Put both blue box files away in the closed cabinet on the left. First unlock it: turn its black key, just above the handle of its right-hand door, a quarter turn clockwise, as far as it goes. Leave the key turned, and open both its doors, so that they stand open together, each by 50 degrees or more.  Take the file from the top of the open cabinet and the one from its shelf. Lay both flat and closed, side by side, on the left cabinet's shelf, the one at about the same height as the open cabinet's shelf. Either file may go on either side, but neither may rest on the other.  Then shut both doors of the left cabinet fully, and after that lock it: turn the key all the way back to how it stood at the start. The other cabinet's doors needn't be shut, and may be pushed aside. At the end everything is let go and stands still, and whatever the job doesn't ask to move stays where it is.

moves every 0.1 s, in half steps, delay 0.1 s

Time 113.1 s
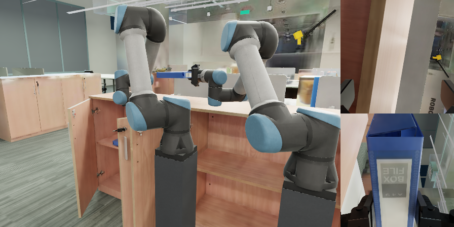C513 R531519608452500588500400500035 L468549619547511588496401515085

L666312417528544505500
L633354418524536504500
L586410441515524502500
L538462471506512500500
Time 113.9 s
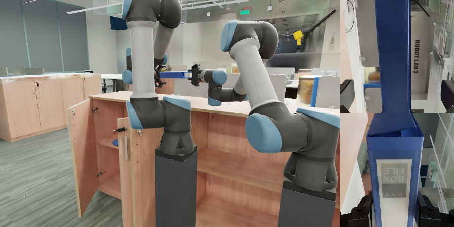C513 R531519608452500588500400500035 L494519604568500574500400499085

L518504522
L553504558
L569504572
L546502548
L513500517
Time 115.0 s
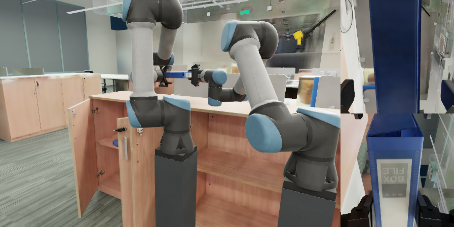C513 R531519608452500588500400500035 L503520614568500574500400500085

L500500500500500500460
L500500500500500500460
L500500500500500500460
L500500500500500500460
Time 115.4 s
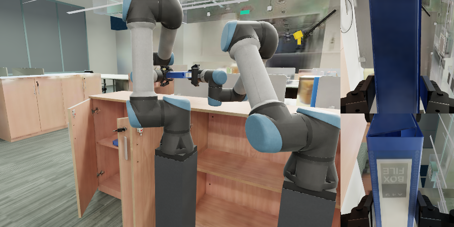C513 R531519608452500588500400500034 L503520614568500574500400500035

L500500500500500500465
R498500499500500500467 L500500500500500500466
R498500499500500500467 L500500500500500500466
R499500498500500500467 L500500500500500500466
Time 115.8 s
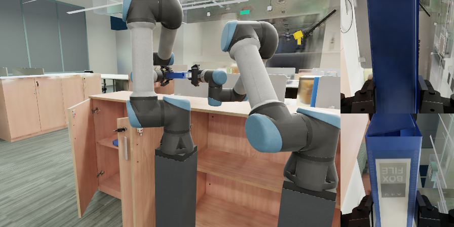C513 R531520608452500588500400500033 L503520614568500574500400500034

R498500501
R498500501
R498498501
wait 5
R500498500500500500540
R500498500501500502540
R499498498501498502540
R500498500500498500540 L500500500500500500465
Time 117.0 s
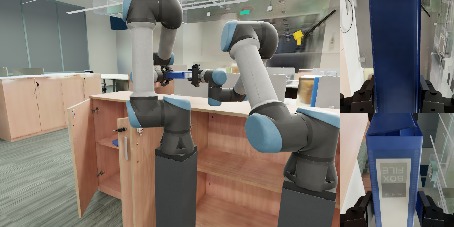C513 R531519608452500588500400500053 L503520614568500574500400500035

R500500500500500500532 L500500500500500500465
R502500501500502500521 L500500500500500500465
R502498499500500500509
hold
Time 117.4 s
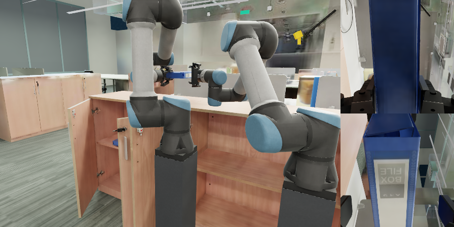C513 R531519608452500588500400500085 L503520614568500574500400500035

hold
hold
hold
L488500503501496502490
L453506509501492504490
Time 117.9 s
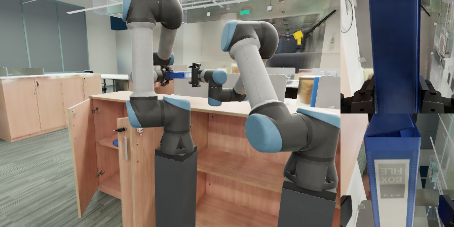C513 R531519608452500588500400500085 L503520614568500574500400500035

L401512517502482508490
L345520517503474512490
L300526511504468515490
L258534494505464517490
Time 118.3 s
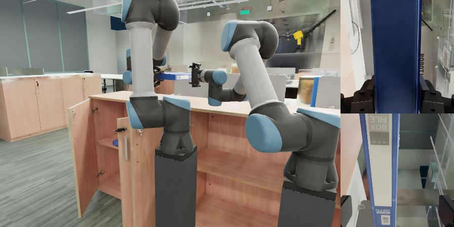C513 R531519608452500588500400500085 L479523617556502583507400498035

L231540470505458519490
L212546440503456520490
L207550408501454520490
L214554377501456520490
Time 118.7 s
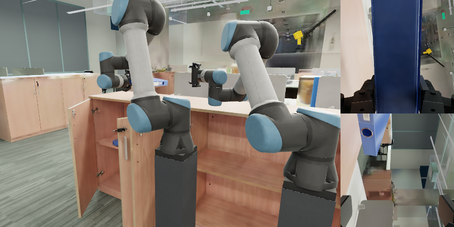C513 R531519608452500588500400500085 L427531608531506595520402499035

L233554351501456520490
L261554337499460519490
L298550335498464515490
L341544349497472513490
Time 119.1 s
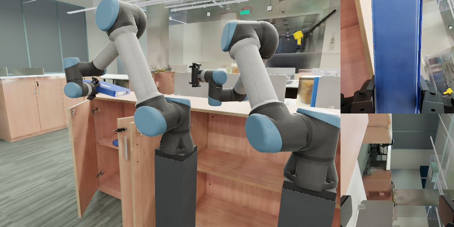C513 R531519608452500588500400500085 L382540580505508600531405506035

L386534378498478509490
L433520421497486505490
L472510464499494502490
L494504491
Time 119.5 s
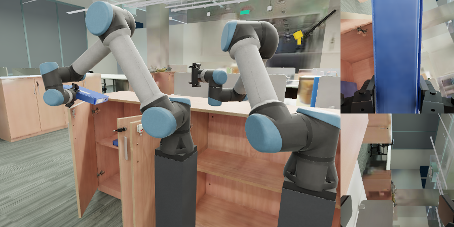C513 R531519608452500588500400500085 L367545563494509599535407511035

hold
hold
hold
L501510510501502498490
L507538540501506496490
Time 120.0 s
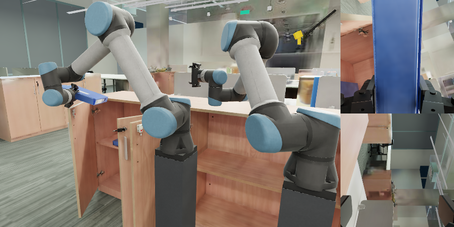C513 R531519608452500588500400500085 L367545563494509599535407510035

L521580583502512491490
L541624628501518489490
L566658660502524485490
L596688679502528483490
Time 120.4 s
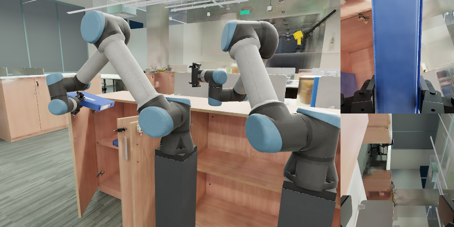C513 R531519608452500588500400500085 L373565583505508600530405506035

L629710685503532481490
L594638617501520487490
L615644610500522485490
L649666613500526484490
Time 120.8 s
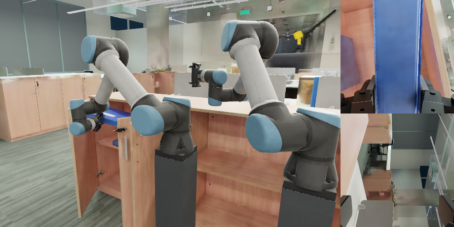C513 R531519608452500588500400500085 L391594608521506598521402501035

L632646597500524485490
L643638575498522486490
L665648567498524486490
L646630556499520488490
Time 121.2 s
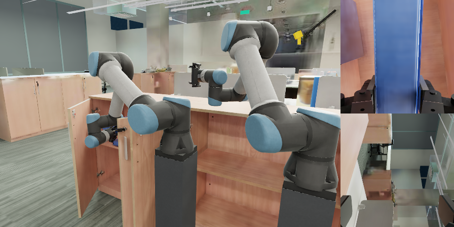C513 R531519608452500588500400500085 L421624626537503593511401499034

L638614535499520488490
L643612521499520488490
L677636518496524485490
L633600503497518488490
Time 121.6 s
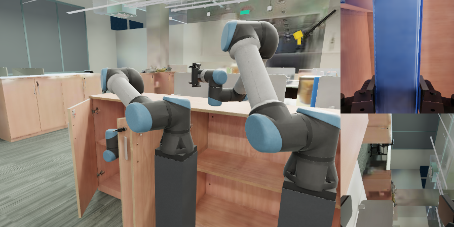C513 R531519608452500588500400500085 L448646632550500587503400499035

L584562498496512493490
L536528496499506496490
L510506499
hold
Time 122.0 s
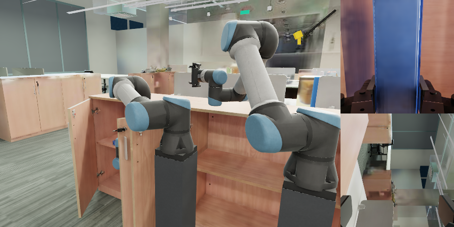C513 R531519608452500588500400500085 L459654631554500584500400500035

hold
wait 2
L502512501
L504522505
L506530509
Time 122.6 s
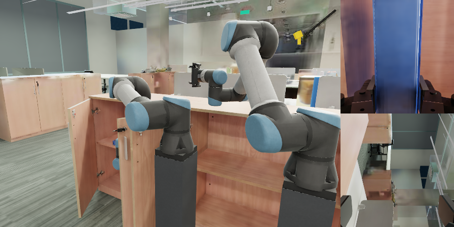C513 R531519608452500588500400500085 L459656632554500584500400500035

L506528509
L506526507
L504524505
L501520502
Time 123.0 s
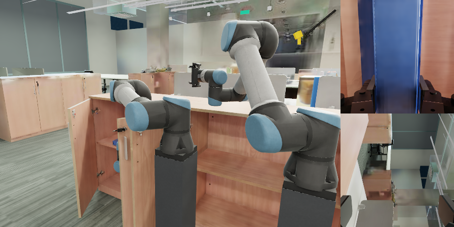C513 R531519608452500588500400500085 L460661633554500584500400500035

L501518502
L500514500
L500514500
L500508500
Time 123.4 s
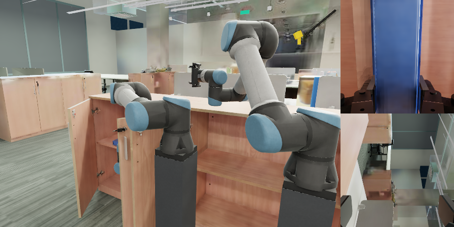C513 R531519608452500588500400500085 L460663633554500584500400500035

L498504501
L498500501501500502540
L500500500500500500540
L500500500500500500540
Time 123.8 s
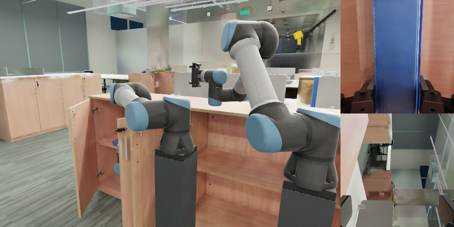C513 R531519608452500588500400500085 L460664633554500584500400500041

L498500501500500500540
L493502489500500500532
L488500480500500500519
L484500473500500500507
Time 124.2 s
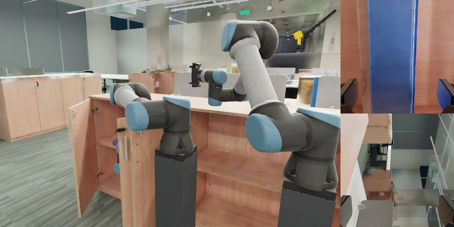C513 R531519608452500588500400500085 L459664632554500584500400500085

L482500472
L482498474
L482498474
L489496484
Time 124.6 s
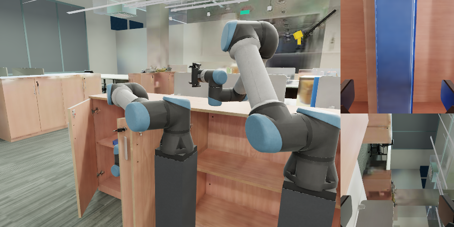C513 R531519608452500588500400500085 L456664627554500584500400500085

L492486492
L495478495
L495468497
L498466499
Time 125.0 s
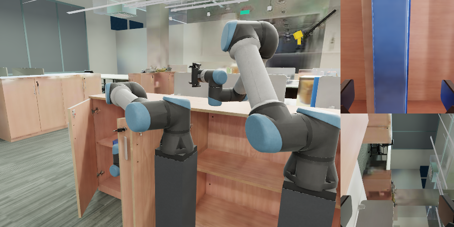C513 R531519608452500588500400500085 L455662625554500584500400500085

L499464502
L499464502
L499462502
L501462502
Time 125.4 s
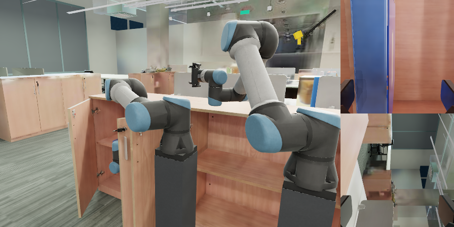C513 R531519608452500588500400500085 L455656625554500584500400500085

L501470502
L499478502
L499486502
L499490502
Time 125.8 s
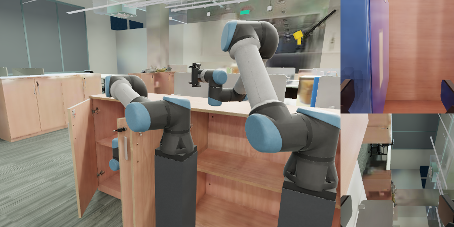C513 R531519608452500588500400500085 L455653625554500584500400500085

L498494501
L498494501
L499494502
L501496502
hold
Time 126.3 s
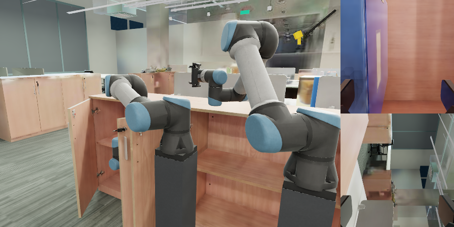C513 R531519608452500588500400500085 L455652625554500584500400500085

hold
L505500511
L512500520
L518500526
L519502526
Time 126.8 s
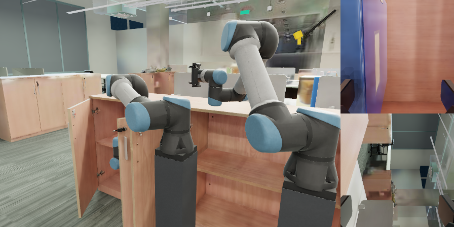C513 R531519608452500588500400500085 L457652628554500584500400500085

L518502526
L518502526
L518502526
L518504526
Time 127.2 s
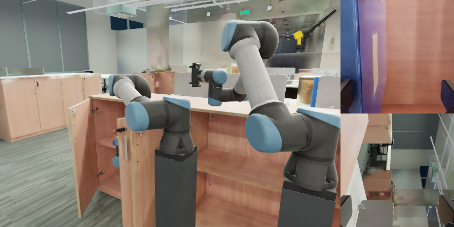C513 R531519608452500588500400500085 L460651633554500584500400500085

L518504526
L518506526
L519506524
L519508524
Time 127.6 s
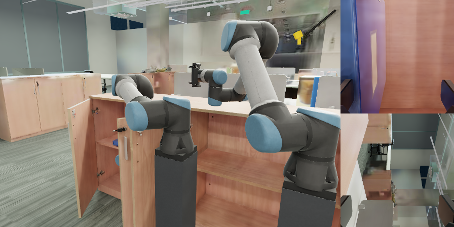C513 R531519608452500588500400500085 L463651638554500584500400499085

L519508524
L519508526
L515508517
L511508509
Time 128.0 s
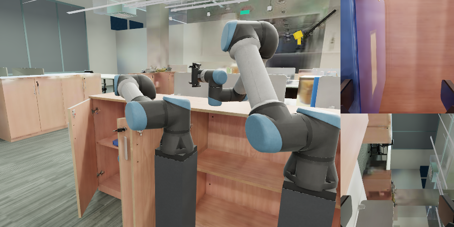C513 R531519608452500588500400500085 L466651643554500584500400499085

L500506494
L493504483
L493504481
L491496484496500501500
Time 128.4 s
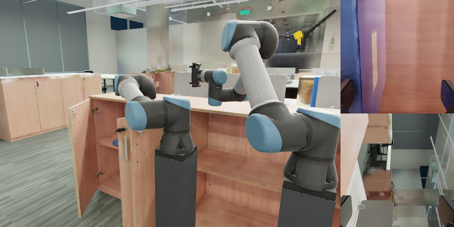C513 R531519608452500588500400500085 L465651641554500584500400500085

L489490484493500504500
L486482481489500507500
L488480480489500507500
L488478480489500507500
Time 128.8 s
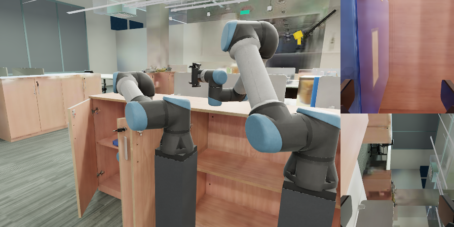C513 R531519608452500588500400500085 L463648638554506584503400506085

L488478480488500508500
L489480482489500507500
L490482486491500506500
L494492491495500504500
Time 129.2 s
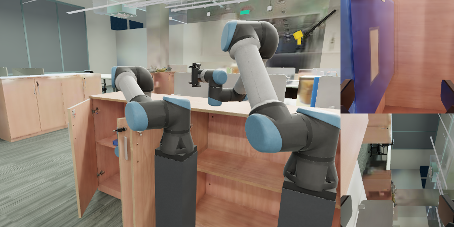C513 R531519608452500588500400500085 L461645635554514583507401512085

L497496497
hold
hold
hold
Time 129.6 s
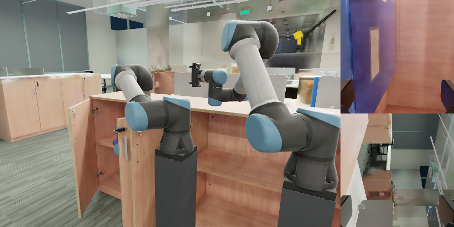C513 R531519608452500588500400500085 L461644635554516583508401514085

hold
L488498501499498498500
L457494503500494492500
L412484505498488484500
L366478501496484476500
L326472492494480471500
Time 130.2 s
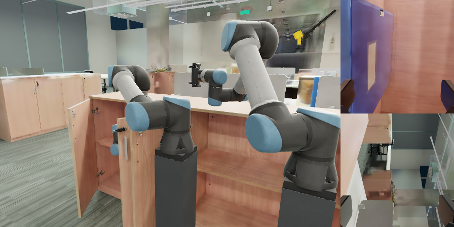C513 R531519608452500588500400500085 L447641636549512586499401515085

L294468475494478464500
L272462454496476462500
L257458431495476460500
L253456408495476460500
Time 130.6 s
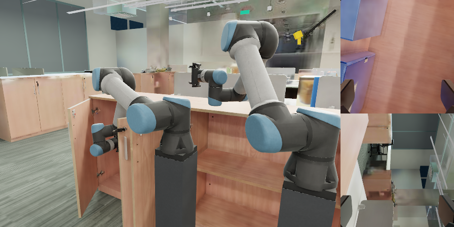C513 R531519608452500588500400500085 L407633629538504592475404515085

L259456385495476458500
L275458368496478462500
L298460360496480464500
L327466361498484469500
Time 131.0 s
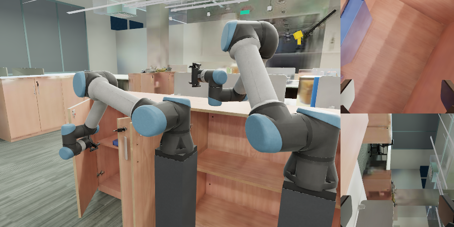C513 R531519608452500588500400500085 L364623607525499597451414511085

L362472374497486474500
L400482399497490480500
L441494435498494486500
L477504469500498494500
